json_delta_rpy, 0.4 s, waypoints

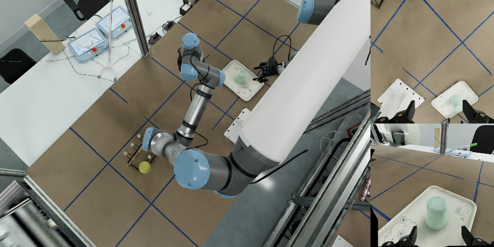R 216 -332 101, 69 39 -61, 49 -87 0, 88. L 414 49 387, -19 -18 -97, 69 -72 0, 88. Camera 102 594 1463, 18 -23 -96, -78 -63 0

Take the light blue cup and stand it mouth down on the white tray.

{"right": {"position": {"x": -1.2, "y": -0.5, "z": 1.4}}}
